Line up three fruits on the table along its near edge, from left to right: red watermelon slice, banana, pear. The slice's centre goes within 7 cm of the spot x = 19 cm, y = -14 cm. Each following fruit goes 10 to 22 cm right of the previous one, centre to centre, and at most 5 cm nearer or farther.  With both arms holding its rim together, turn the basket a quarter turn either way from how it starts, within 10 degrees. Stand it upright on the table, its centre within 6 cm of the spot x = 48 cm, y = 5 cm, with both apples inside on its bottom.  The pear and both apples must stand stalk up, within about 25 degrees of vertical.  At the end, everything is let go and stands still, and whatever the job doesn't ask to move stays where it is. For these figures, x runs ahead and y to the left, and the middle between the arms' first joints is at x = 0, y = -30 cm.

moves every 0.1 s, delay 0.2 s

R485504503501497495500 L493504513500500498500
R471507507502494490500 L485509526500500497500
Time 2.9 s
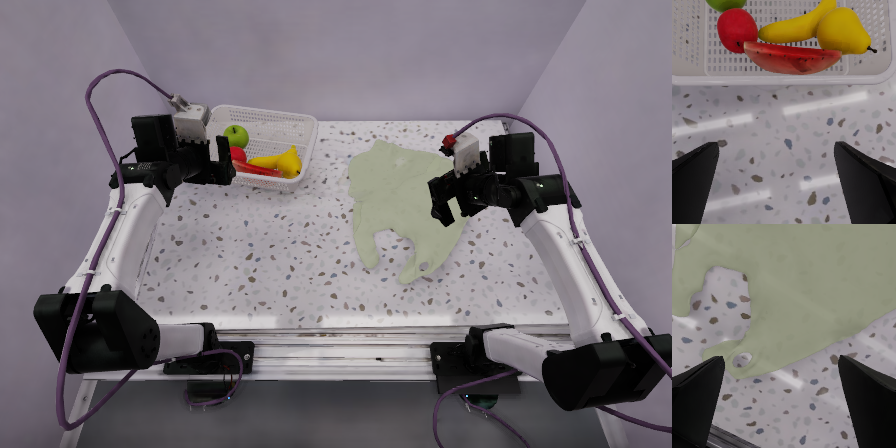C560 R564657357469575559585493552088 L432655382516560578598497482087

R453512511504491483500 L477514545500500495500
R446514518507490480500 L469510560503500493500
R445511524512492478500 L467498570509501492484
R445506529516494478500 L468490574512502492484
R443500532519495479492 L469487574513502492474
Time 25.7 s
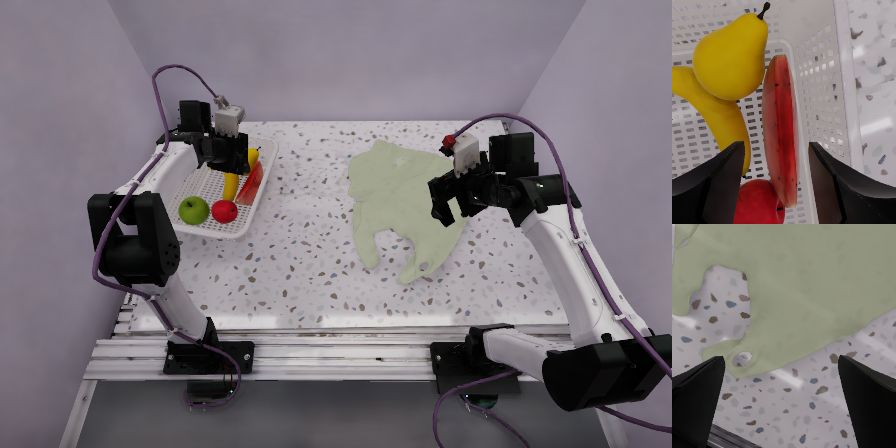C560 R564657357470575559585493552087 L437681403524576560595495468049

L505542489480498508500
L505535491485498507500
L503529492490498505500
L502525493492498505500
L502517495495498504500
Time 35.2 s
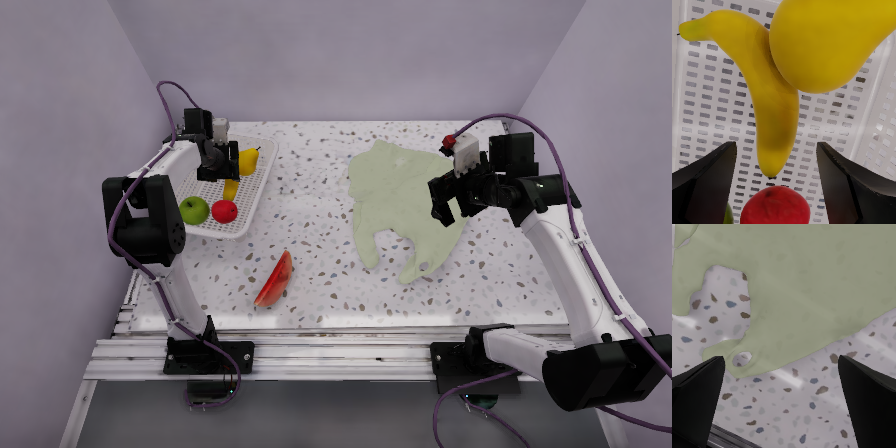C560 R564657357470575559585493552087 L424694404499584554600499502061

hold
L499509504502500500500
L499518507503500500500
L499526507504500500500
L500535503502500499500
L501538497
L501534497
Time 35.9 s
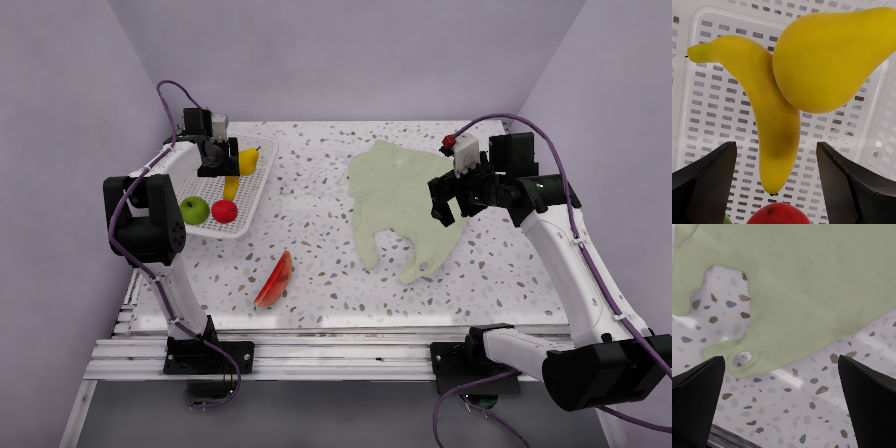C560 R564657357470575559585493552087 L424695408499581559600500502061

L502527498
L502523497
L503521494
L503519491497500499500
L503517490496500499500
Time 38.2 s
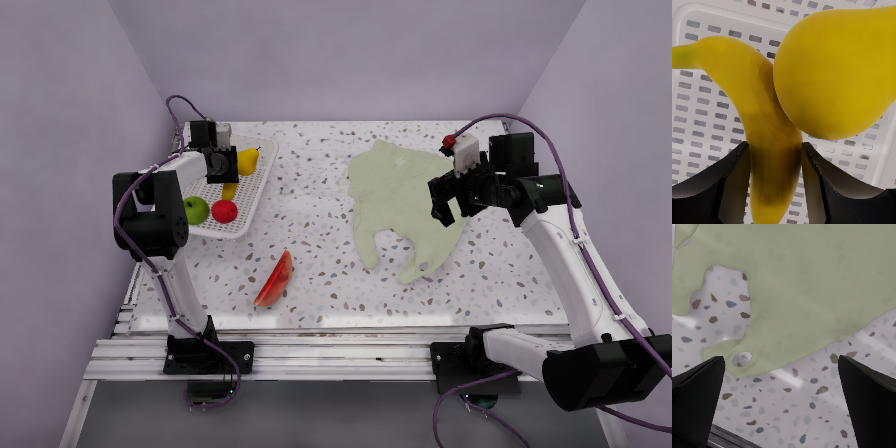C560 R564657357470575559585493552087 L423703410499580561600499503037

L492462491502507504490
L492440489504508506490
L499419486507508507490
L506403488510508507490
L514400486510507507490
L521404484508506507490
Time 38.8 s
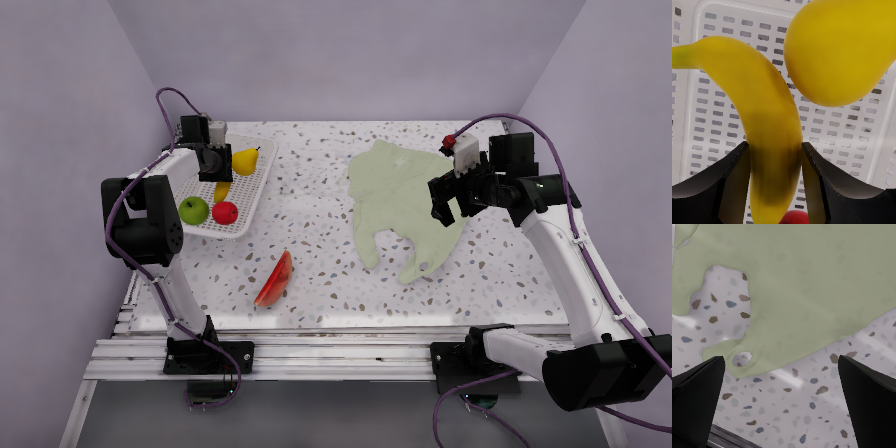C560 R564657357470575559585493552087 L421694406499580560600502499037

L531417473505503506490
L539428463502502505490
L545446452500498503490
L548458447499495501490
L549474444498492500490
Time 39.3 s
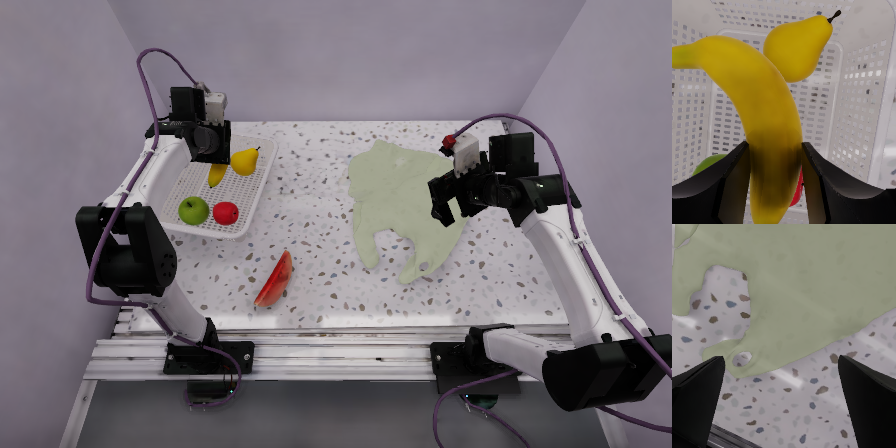C560 R564657357470575559585493552087 L430667399499575566599508493037

L549490441496490499490
L546504439495490499490
L545509440495489499490
L544506442497490499490
L544501445499490499490
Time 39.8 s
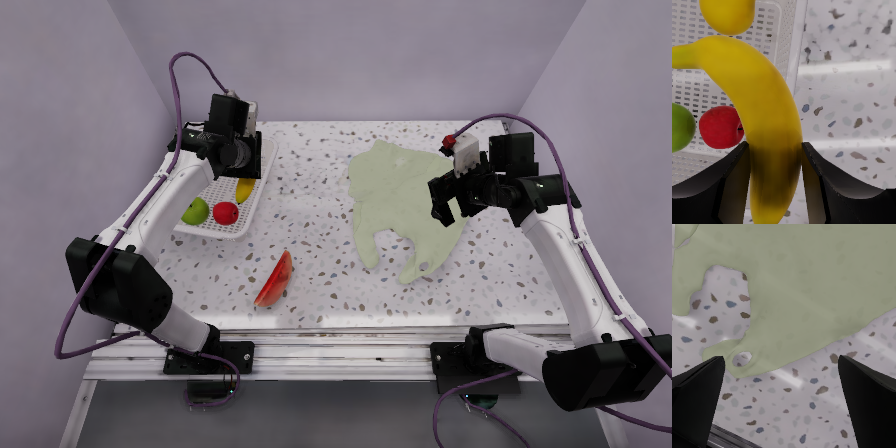C560 R564657357470575559585493552087 L452661380498577564600506495037

L544498446501491500490
L544498447501491501490
L543499448502492502490
L542500449502492502490
L542502453503492502490
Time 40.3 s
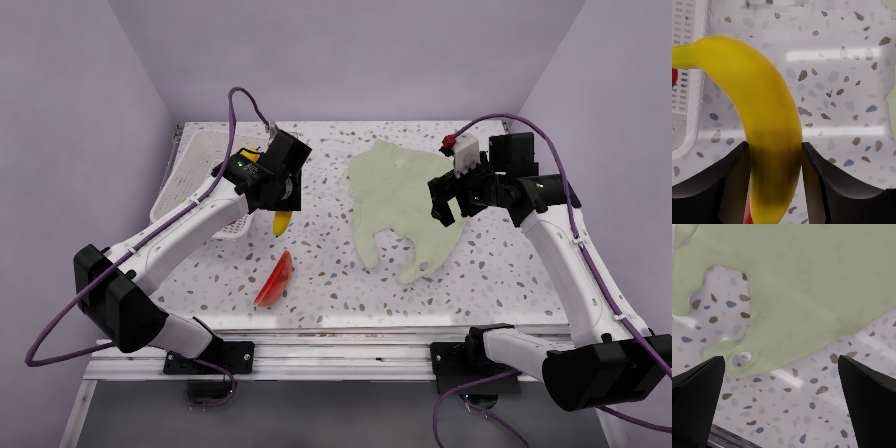C560 R564657357470575559585493552087 L474664360498579561600504497037

L543505456503492503490
L540512459504492502490
L537517460505493502490
L524531465505492502490
L515542469505492502490
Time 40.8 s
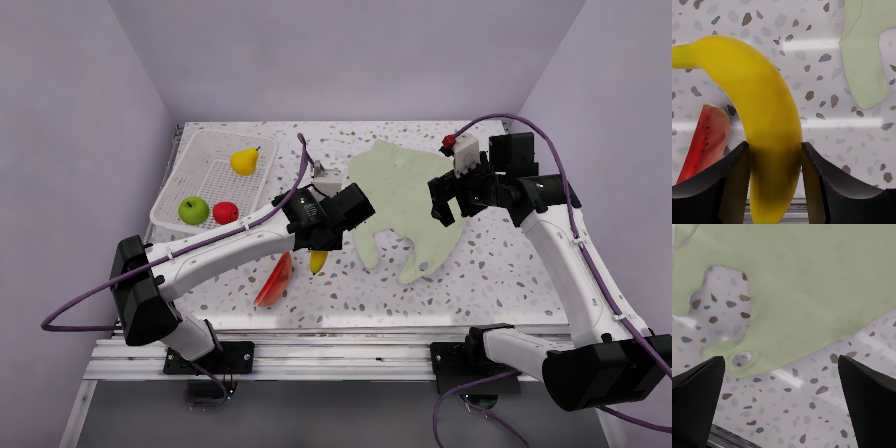C560 R564657357470575559585493552087 L495670340497580560600506498037

L502554476505492503490
L497561482505492503490
L497553490506493502490
L501543496506494500490
L502529500507496499490
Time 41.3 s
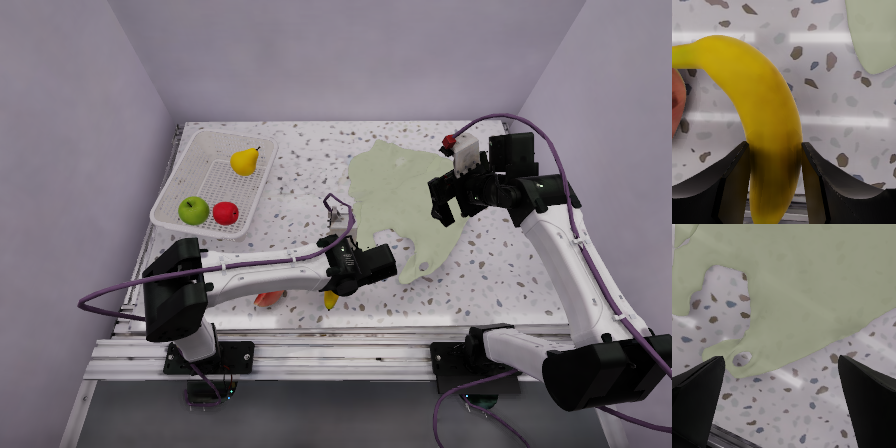C560 R564657357470575559585493552087 L499691327489580559599511503037

L502521502506497499490
L500510503506498500490
L499503503506499501490
L497498502505500502490
L495497501505500504490
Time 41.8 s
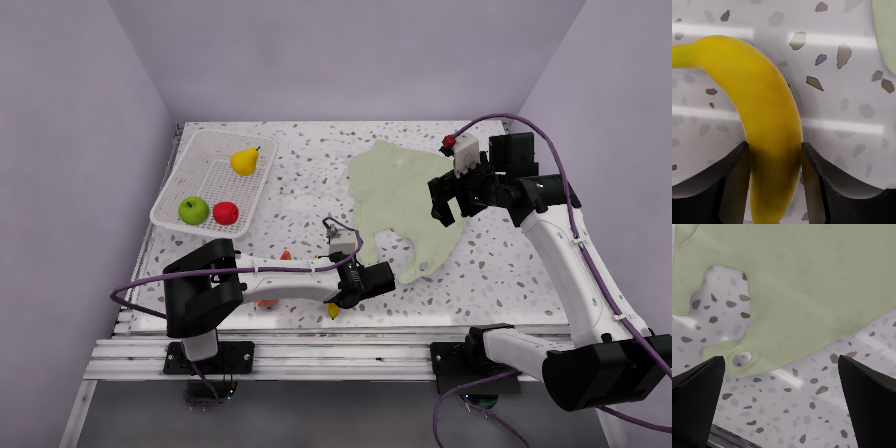C560 R564657357470575559585493552087 L501703326488580559599508509037

L493497501504501505490
L492497501504501505490
L493497500504501505490
L493497500504501505490
L493497500504501505490
L493497501504501505490
L493497501504501505490
L493497500504501505490
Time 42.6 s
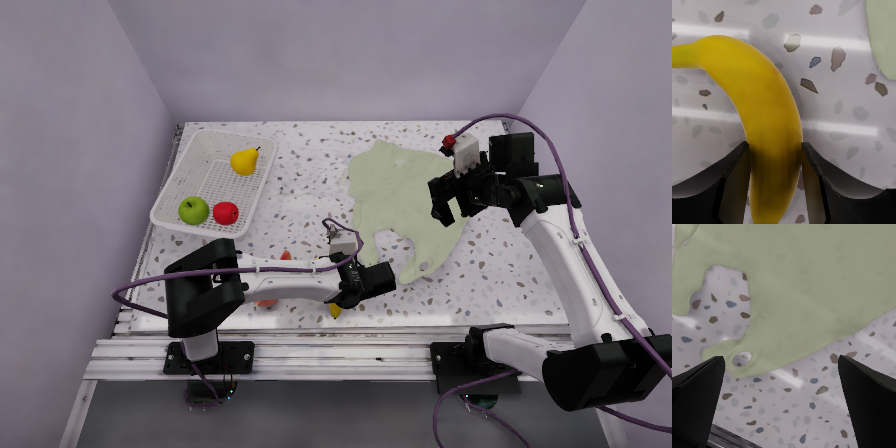C560 R564657357470575559585493552087 L501703327489579560599506510037

L493497500503501504490
L493497500503501504490
L492498500503501504490
L492498500503501504490
L496499500501500502529
L501499500499500500529
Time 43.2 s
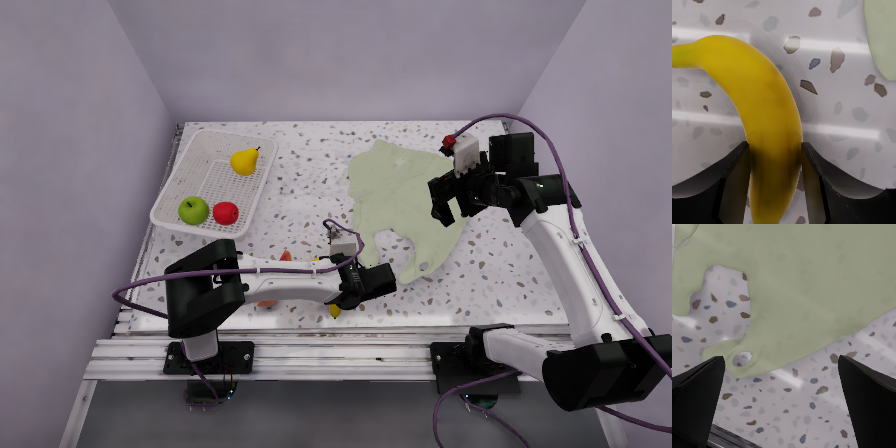C560 R564657357470575559585493552087 L501703327489578561599507510037

L499482501499503500528
L497465501498506501500
L485451514497510501500
L474438529497512501500
L462437545497514501500
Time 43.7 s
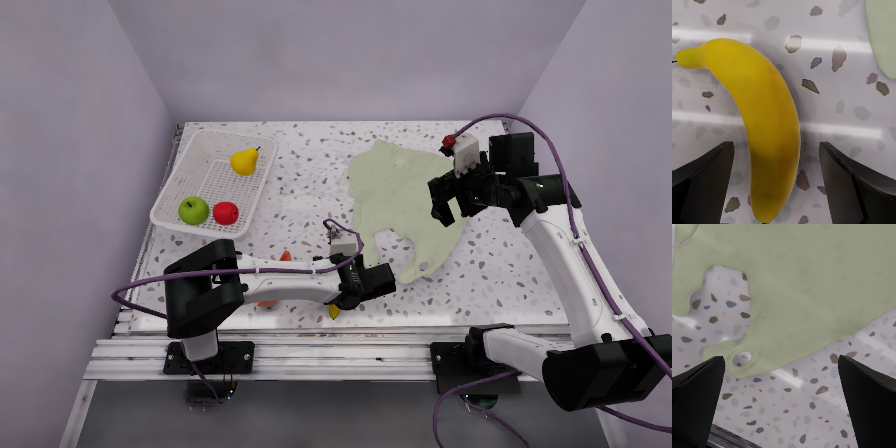C560 R564657357470575559585493552087 L501701327489579561599508508065

L456445551497516503500
L455458550496518506500
L457465551495520506500
L460467552496521504508
L463465556498522501508
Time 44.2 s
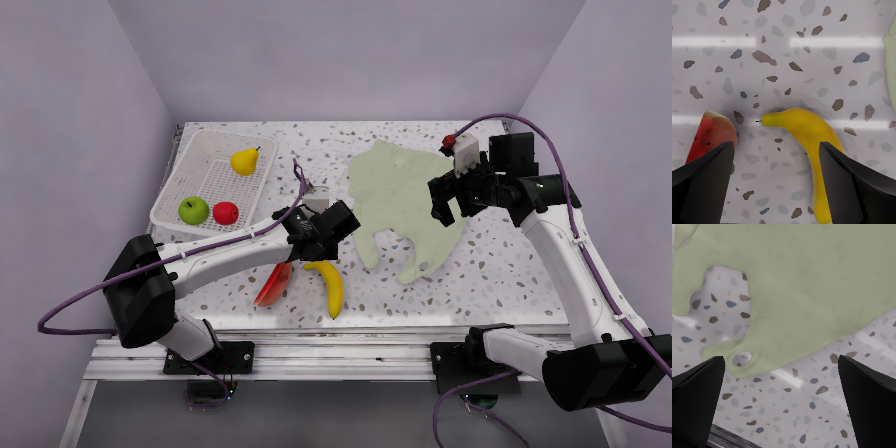C560 R564657357470575559585493552087 L484684345492581558600510501065

L465463558500523499510
L466462559501523499505
L466465560501523499507
L465470561500523500505
L463479560499523501507
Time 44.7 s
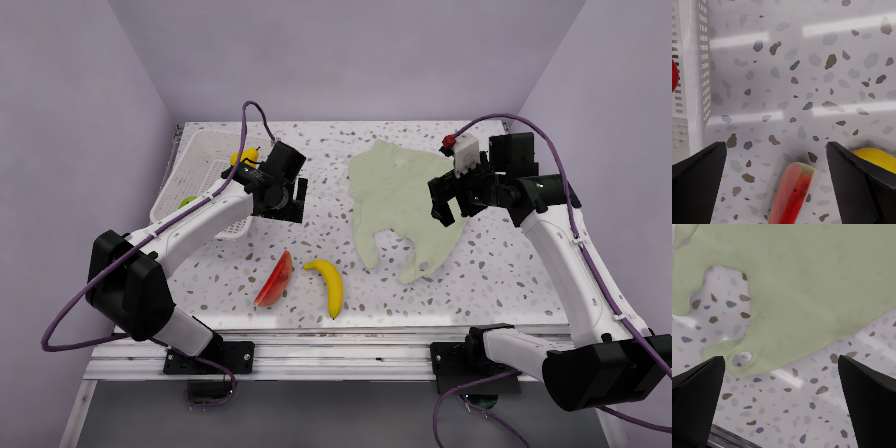C560 R564657357470575559585493552087 L465677366496585553598513487077

L461481558498523501505
L461483556498523501506
L460484556498523501500
L463495555498524502500
L465506554498524503500
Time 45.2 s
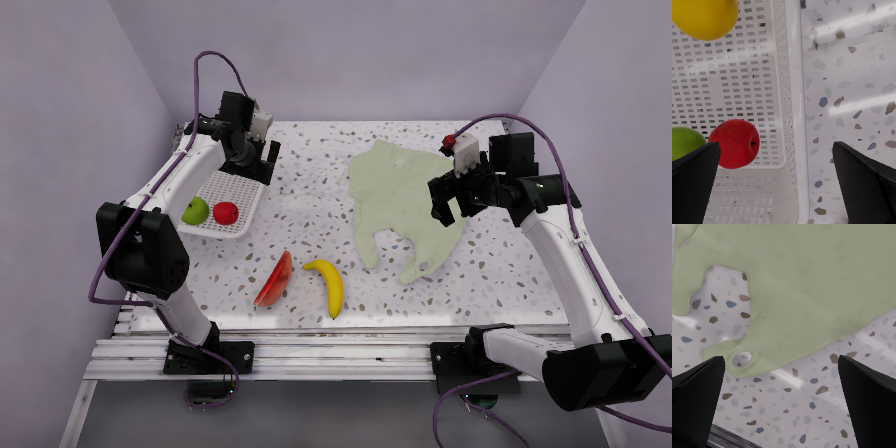C560 R564657357470575559585493552087 L446671391502586551595514472086

L474522548498524503500
L481532544498524503500
L490529534500521502500
L495521529502519501500
L500503519504514500500
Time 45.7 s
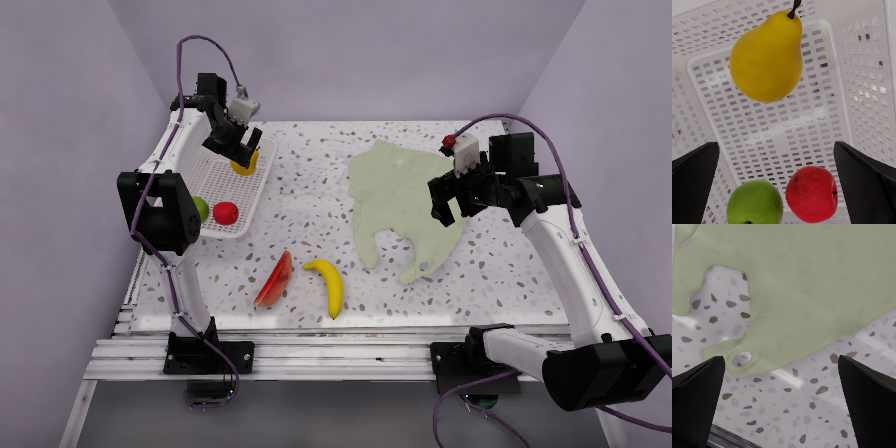C560 R564657357470575559585493552087 L432682411507589545587516454087

L503488518507510499500
L504481515508507498500
L504481513507505497500
L504483512506505497500
L504483511506504497500
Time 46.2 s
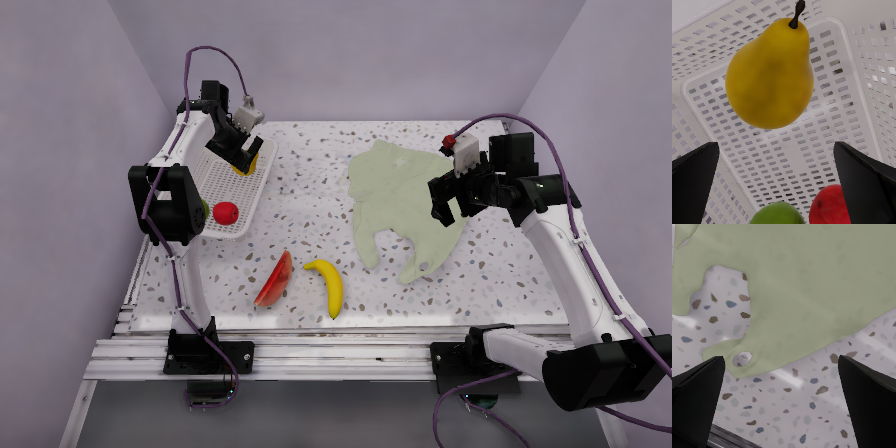C560 R564657357470575559585493552087 L431689414509591541581517444087

L504484510506504497500
L504487509505504497500
L504487508505504497500
L504487508505504497500
L504487508505504497500
L504487508505504497500
L504487508505504497500
L503487508504503497500
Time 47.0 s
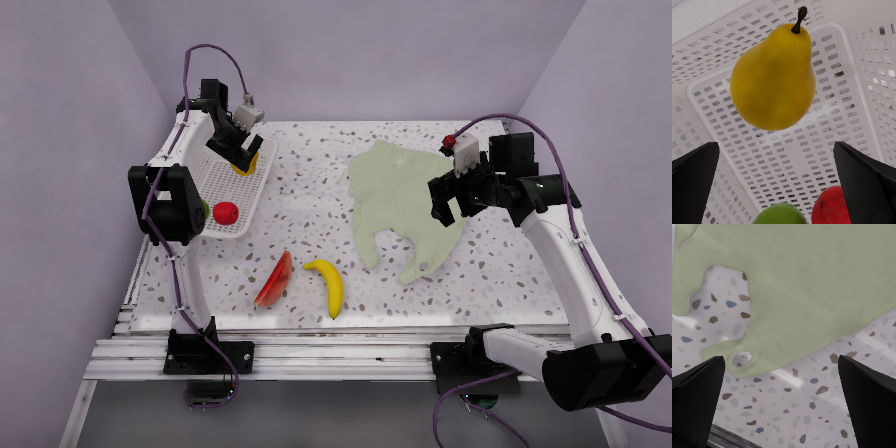C560 R564657357470575559585493552087 L431688415510590543581518444087

L501488507504502498500
L500489505503501499500
L500495502
L500496501
L500496500
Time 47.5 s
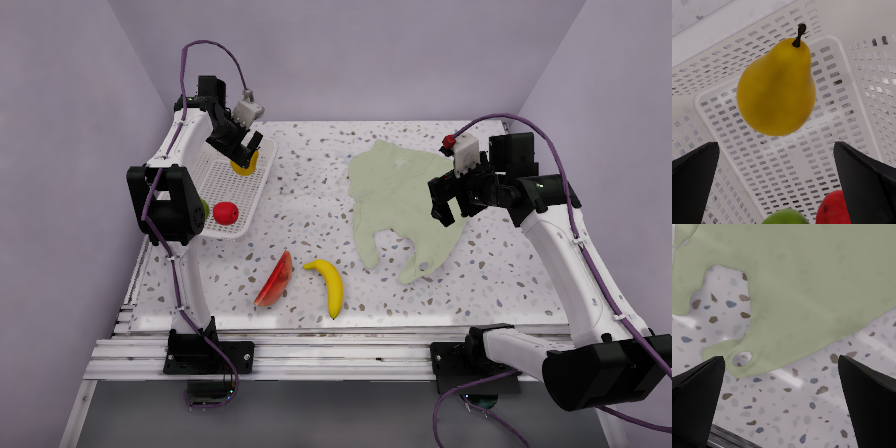C560 R564657357470575559585493552087 L432686417513588545580518442087

L500496501
L500496500
L500496501
L500496500
L500496500
L500496501
L500496500
L500496500
L499508505502503500500
L499520510504506500500
L499532513505509499500
L499544511503511499500
L500543509502510499500
L502540508502510499500
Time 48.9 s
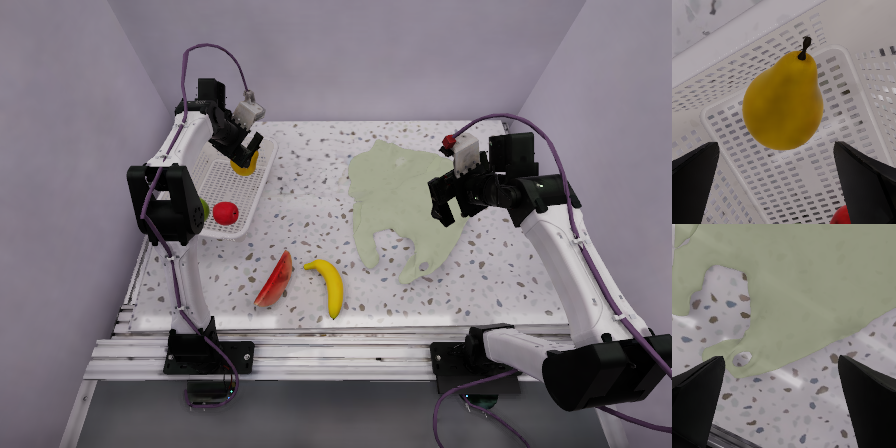C560 R564657357470575559585493552087 L432689420516586548577520439087

L503533505501507500500
L503527504501505500500
L502523503500503500500
L502522501
L501520498
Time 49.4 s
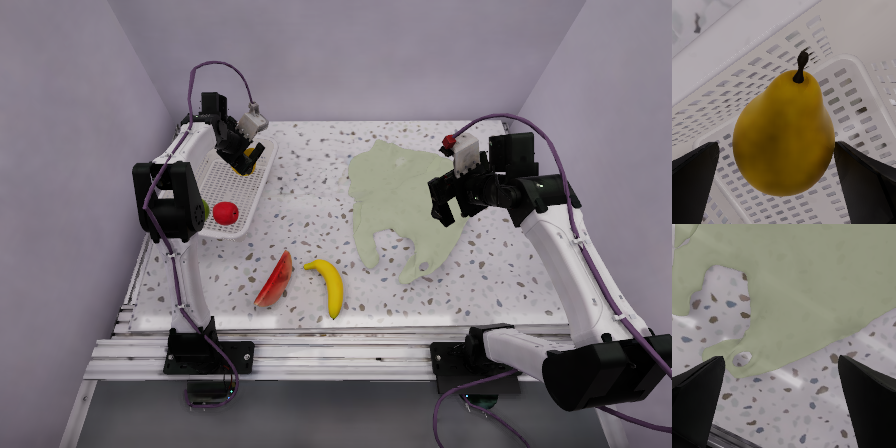C560 R564657357470575559585493552087 L432698423521584550571522433087

L501519496497501499500
L501516495497501499500
L501515494496500499500
L501516494496500500500
L500516493496500500500
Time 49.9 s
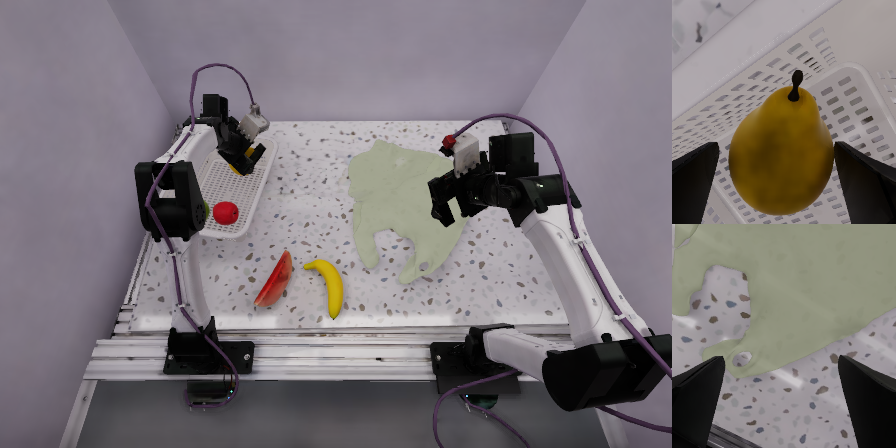C560 R564657357470575559585493552087 L432700425521583551570523433087

L500514493496500500500
L500513494497500500500
L501513494497500500500
L501513494497500500500
L500514493496500500500
L500514493496500500500
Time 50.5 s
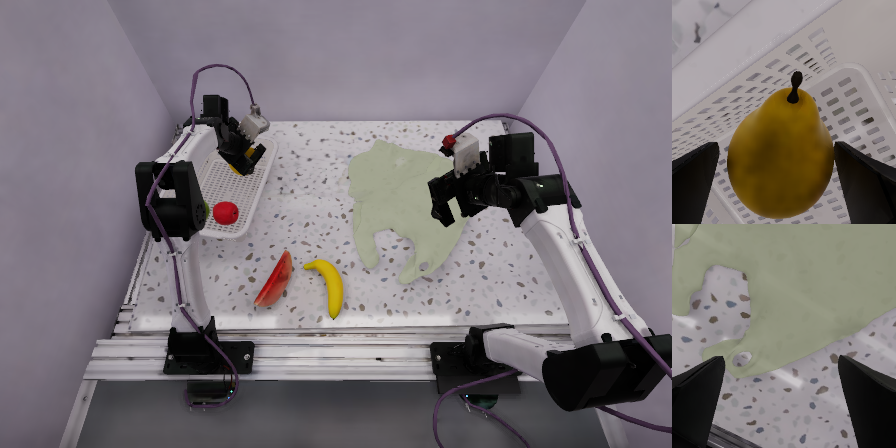C560 R564657357470575559585493552087 L432700425522583551570523433087

L501514493496500500500
L501514493496500500500
L500514493496500500500
L500514493496500500500
L501514493496500500460
L500514493496500500460
L500514493496500500460
L500514493496500500460
L501514493496500500460
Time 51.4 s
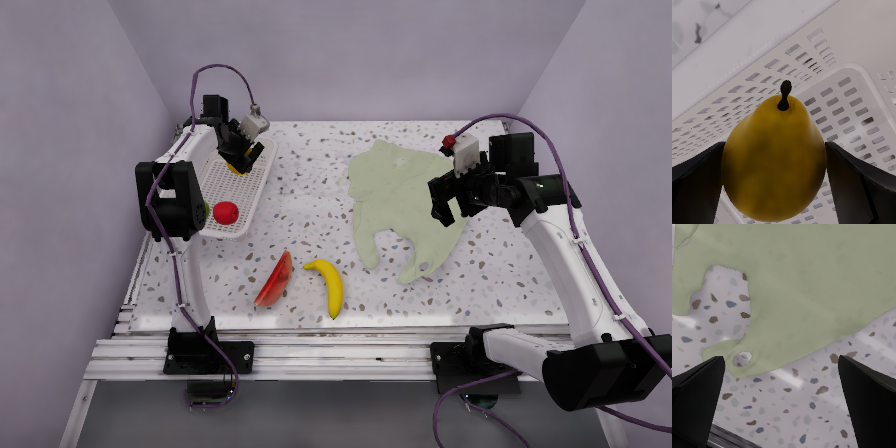C560 R564657357470575559585493552087 L432700425522583551570523433072

L501514493496500499460
L501499492497499497490
L502485490498499495490
L507464484500498492490
L511443478502497490490
L518425469504495488490
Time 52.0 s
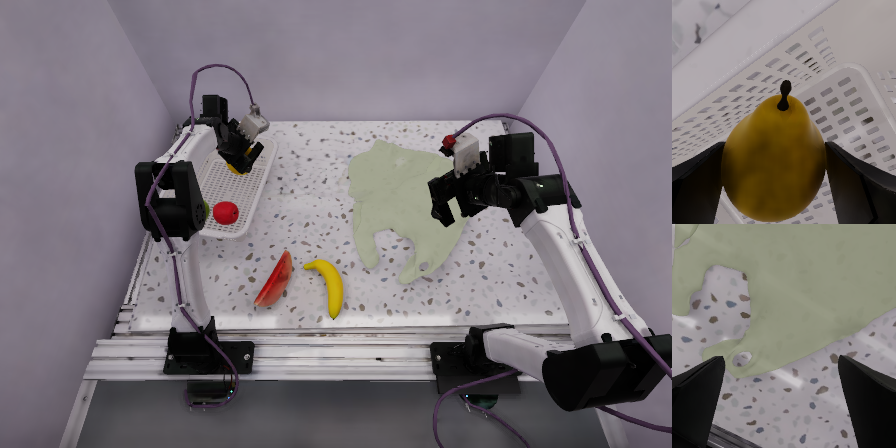C560 R564657357470575559585493552087 L432700425523583551570522432072

L524413464507494487490
L532419457507494486490
L540432452506494485490
L548452447505494484490
L557463447506495484490
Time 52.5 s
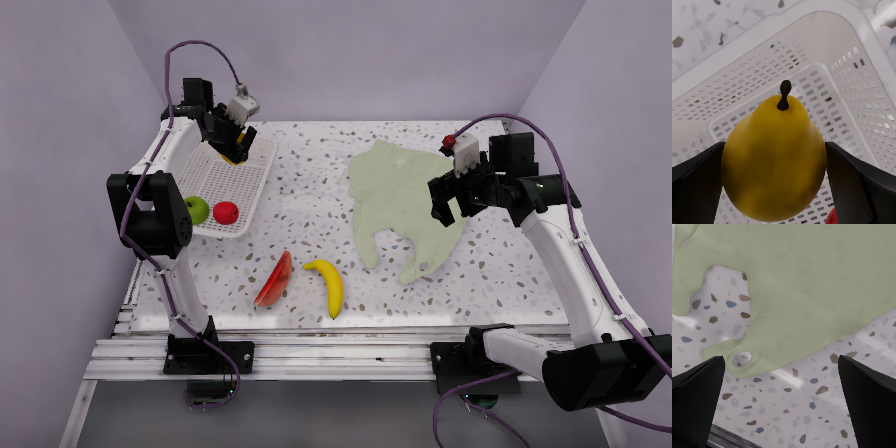C560 R564657357470575559585493552087 L435676415528576559576520438072

L561471449508494484490
L561473454510493484490
L560479457512491485490
L557484459512489486490
L555490461512488486490
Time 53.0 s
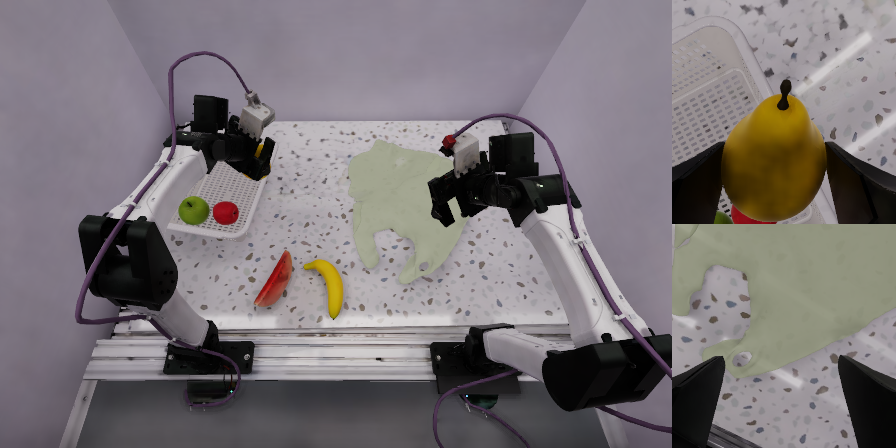C560 R564657357470575559585493552087 L456666393539568562580510440072

L553493463513487486490
L551496464514486486490
L550498465514485486490
L548499466514484485490
L547500468515483484490
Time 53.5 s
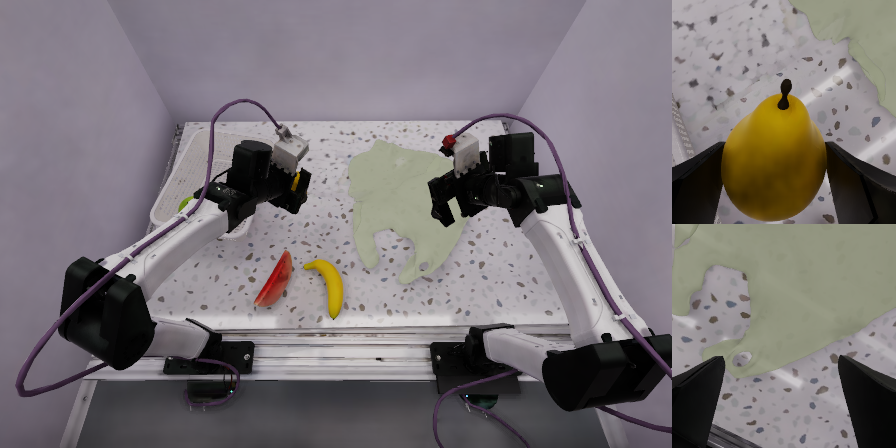C560 R564657357470575559585493552087 L479669373544557569582506443072

L545501468515482484490
L544501469515481483490
L544502470516481482490
L543509470515480482490
L540515469514480483490
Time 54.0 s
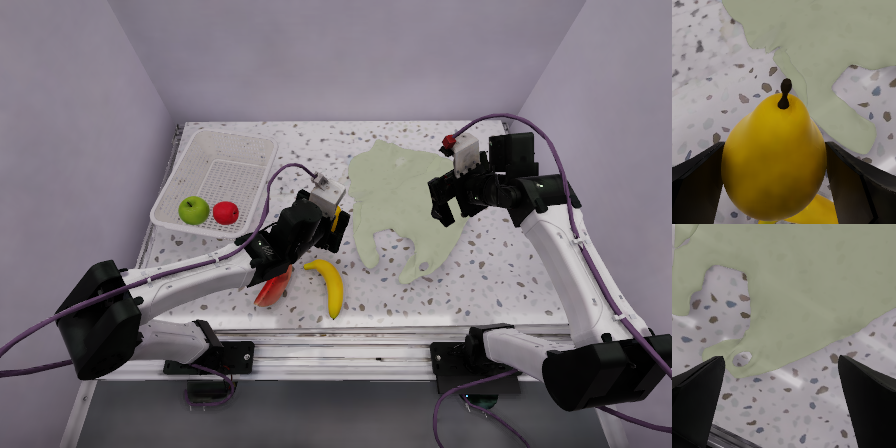C560 R564657357470575559585493552087 L501674354546543578585503448072

L538515468515480482490
L536515470515479481490
L535516469516479480490
L530517474515480480490
L529511479515481478490
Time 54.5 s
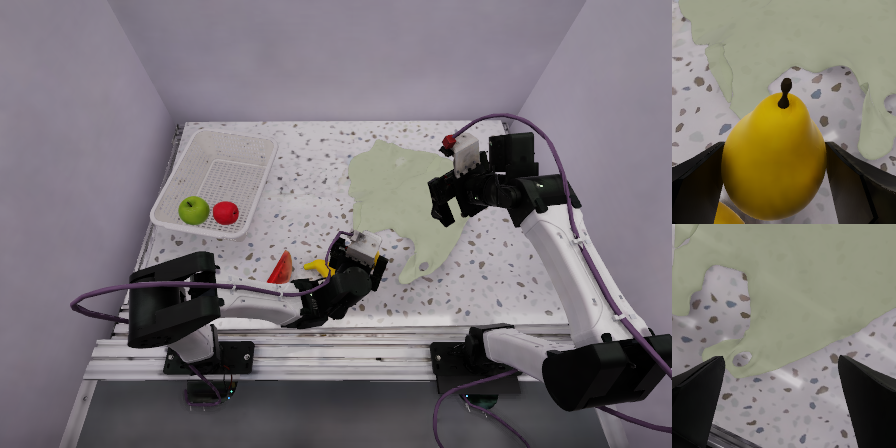C560 R564657357470575559585493552087 L520687338542528586590502456072

L521502488513483477490
L513499493511484478490
L504496498509486482490
L501496499508488486490
L499492499505491489490
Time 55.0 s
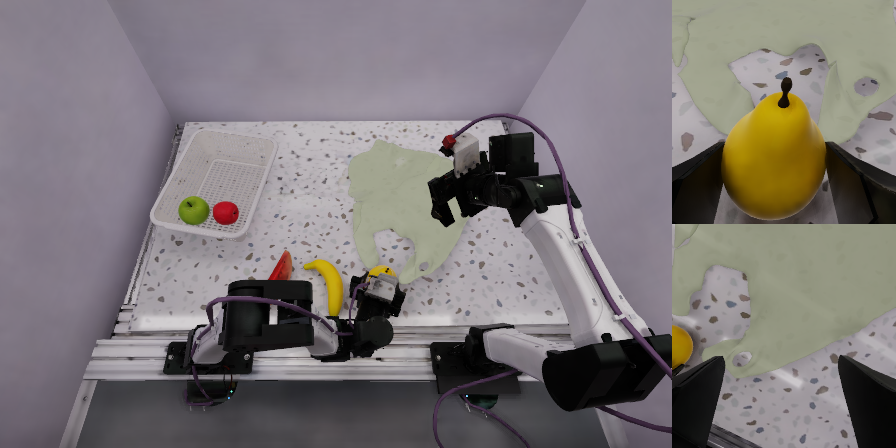C560 R564657357470575559585493552087 L530700329534511593594496466072

L499492497503494493490
L498492497502495495490
L498494497501496497490
L499495496501496498490
L499497496501497499490
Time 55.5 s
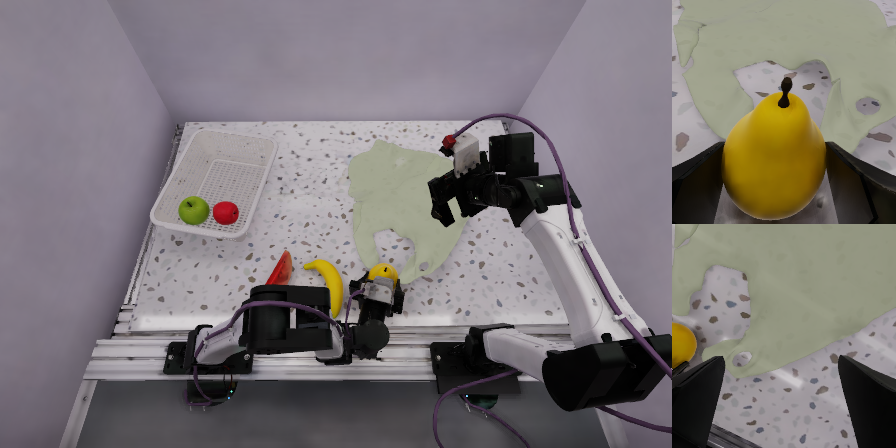C560 R564657357470575559585493552087 L531700330529503596595489472072

L499497496501497499490
L499498496500497499490
L499498496500497499490
L499499496500497499490
L499499496
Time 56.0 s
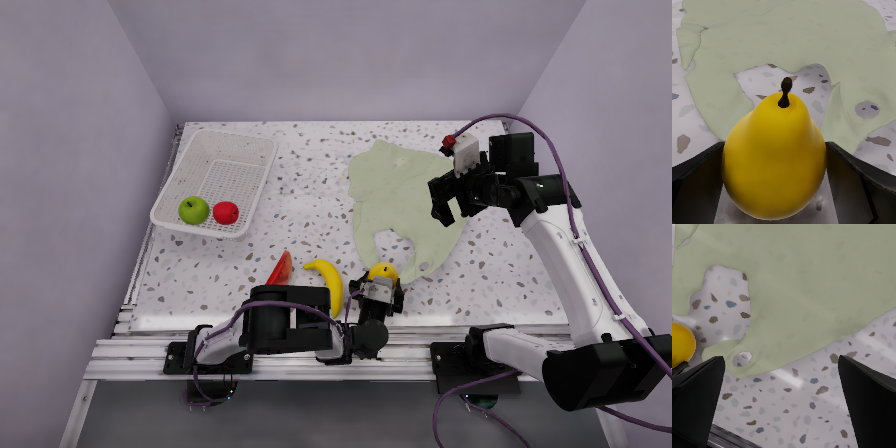C560 R564657357470575559585493552087 L531699330528502596595488472072

L499499496
L499499496
L499499496
L499499496
L499500497
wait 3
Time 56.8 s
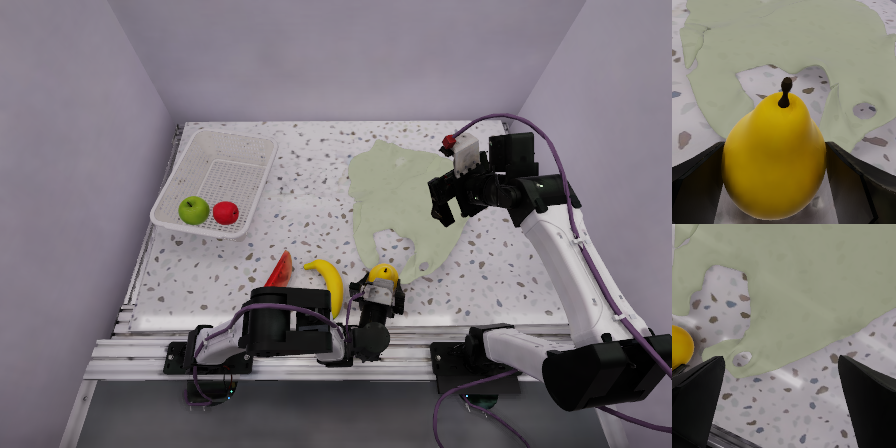C560 R564657357470575559585493552087 L531699329526502596596487474072

hold
hold
L500500500500500500517
L500499499500500500517
L500499499500500500516
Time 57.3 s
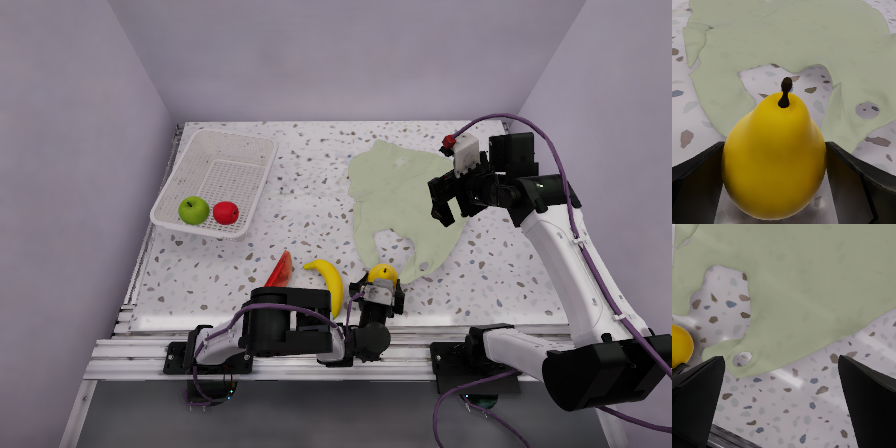C560 R564657357470575559585493552087 L530699329525502597596488475072

hold
L497488493496503503500
L494478486491506506500
L487459484486511508500
L480447484483515509500
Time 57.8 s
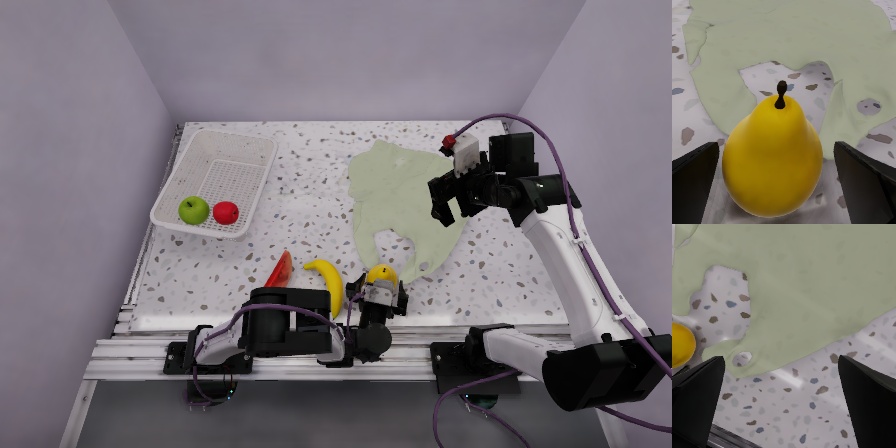C560 R564657357470575559585493552087 L530699329526504597596489475087

L469456492482519513500
L461473497482522519500
L449492509482523523500
L443500516483524524500
L437507520483526523500
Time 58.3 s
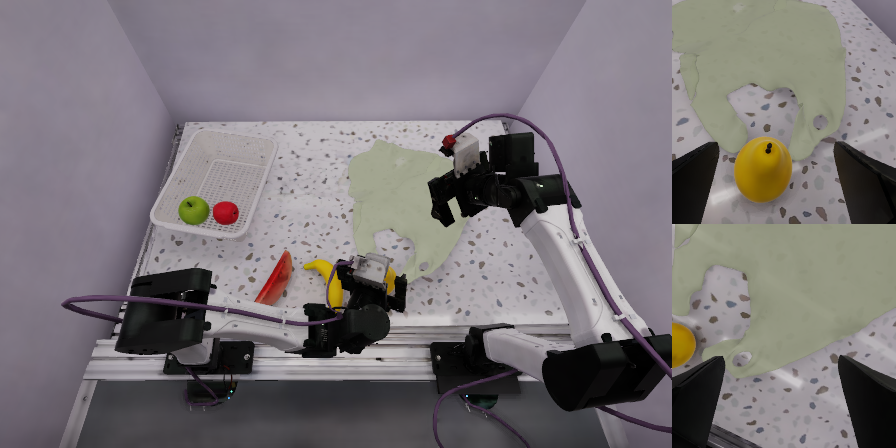C560 R564657357470575559585493552087 L526671325543518589590483460087

L435512521484529522500
L435519520485530522500
L437523518486532521500
L441524514486534520500
L445521513486536518500
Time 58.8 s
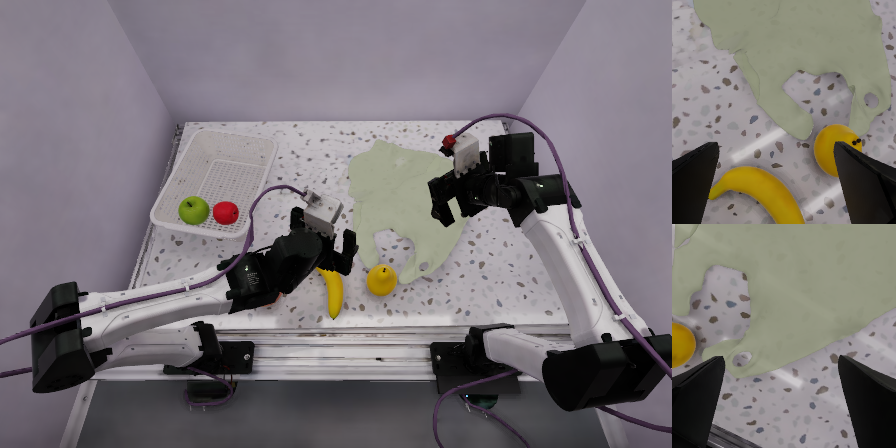C560 R564657357470575559585493552087 L500663341552540575584489447087

L449511514487537515500
L454498517490538511500
L455496518491539510500
L453499517491539510500
L451502515491539510500
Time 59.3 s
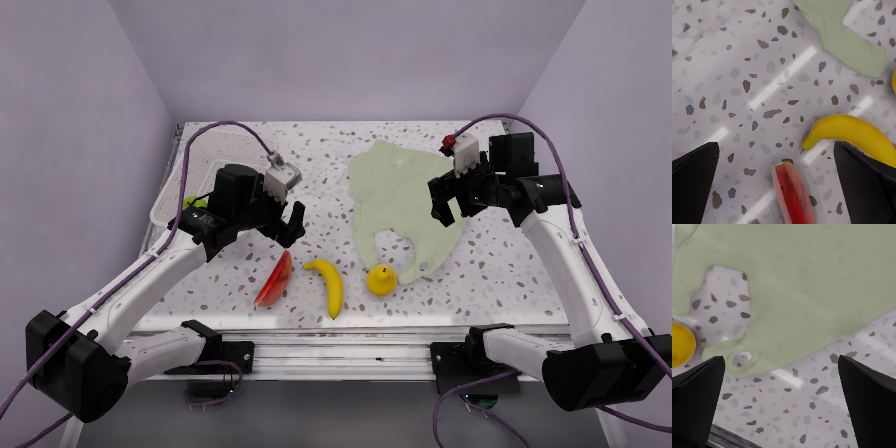C560 R564657357470575559585493552087 L474668355556564553572495431087

L450503514492538510500
L450506511493537510500
L450507510494535511500
L452511508494533511500
L454515507495532511500
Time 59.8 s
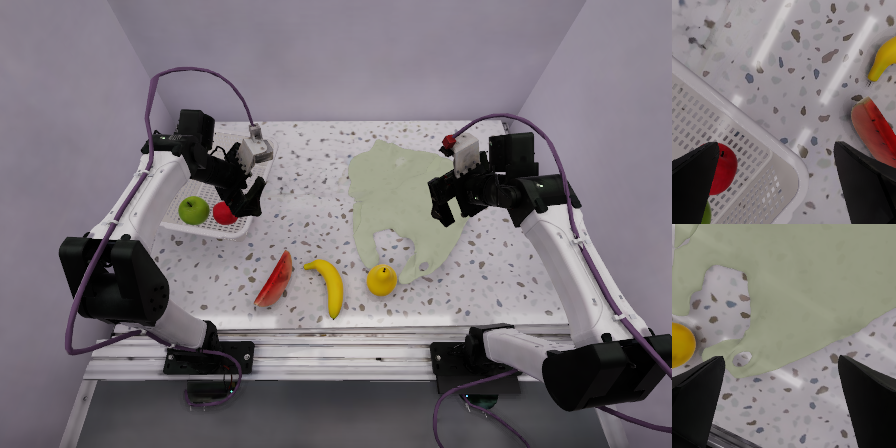C560 R564657357470575559585493552087 L451669370555580525547496412087

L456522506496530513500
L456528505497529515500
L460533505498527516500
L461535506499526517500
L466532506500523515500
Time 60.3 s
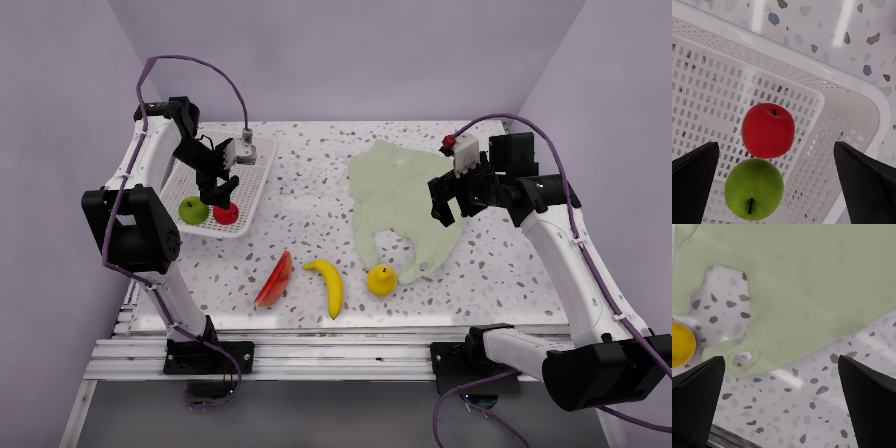C560 R564657357470575559585493552087 L435677378545589506517498401087

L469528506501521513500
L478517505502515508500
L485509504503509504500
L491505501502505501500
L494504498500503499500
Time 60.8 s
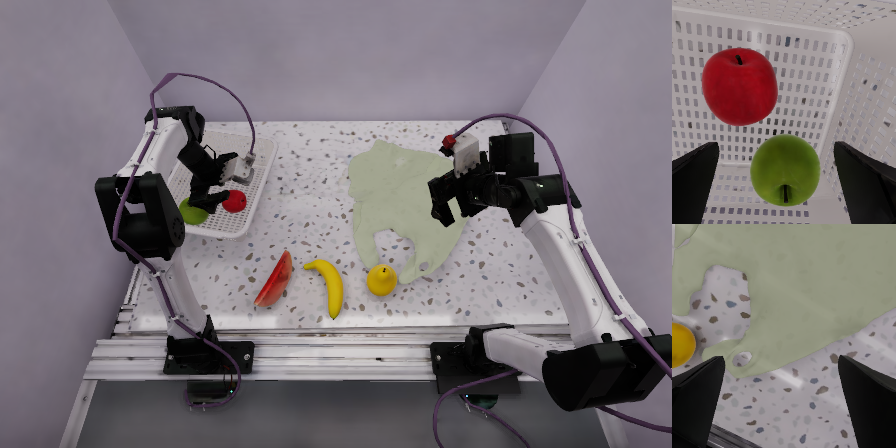C560 R564657357470575559585493552087 L425687381529596497494498400087

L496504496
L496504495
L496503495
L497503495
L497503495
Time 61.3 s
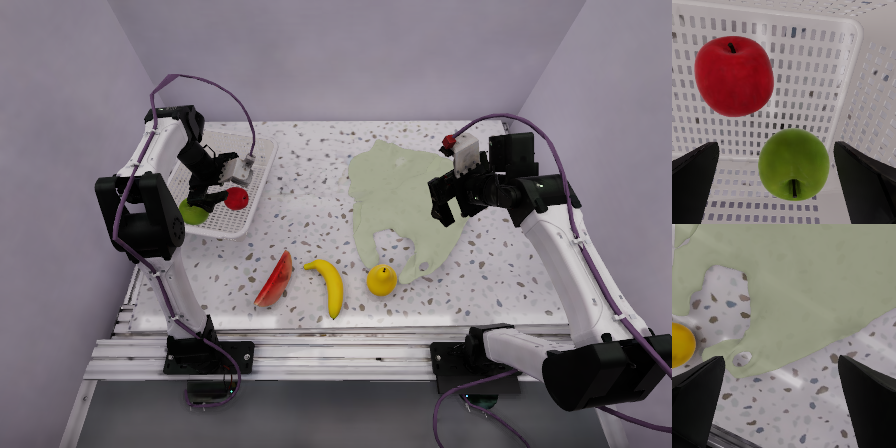C560 R564657357470575559585493552087 L424687382527596498491500400087

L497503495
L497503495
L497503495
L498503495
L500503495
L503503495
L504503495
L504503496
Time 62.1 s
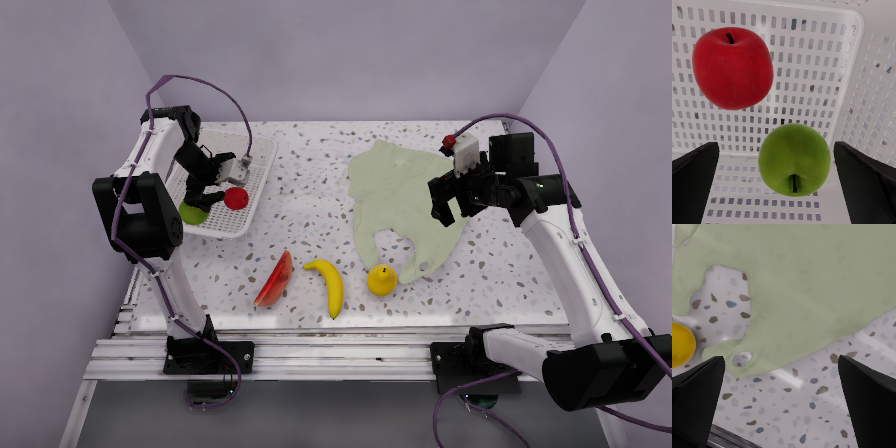C560 R564657357470575559585493552087 L422687382527596498491501400087

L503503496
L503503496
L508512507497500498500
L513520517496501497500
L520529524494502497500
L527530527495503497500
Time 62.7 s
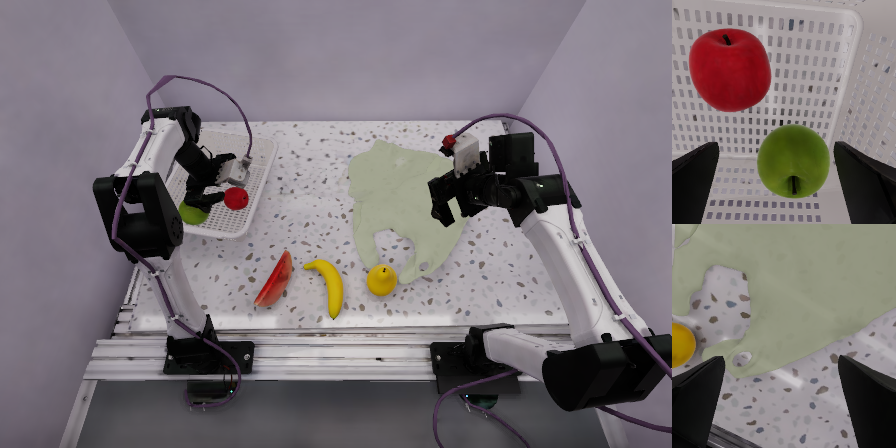C560 R564657357470575559585493552087 L422688382527596496490499401087

L530525518495504497500
L531520509496504497500
L523514502497502498500
L517511501
L513509501
